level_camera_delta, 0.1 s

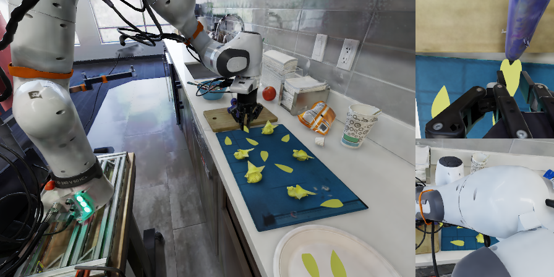R 137 424 724, 1 100 0, 97 -1 25, 24. Camera 451, -2 55 83, 100 4 0

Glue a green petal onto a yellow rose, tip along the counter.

R498493500501500501476
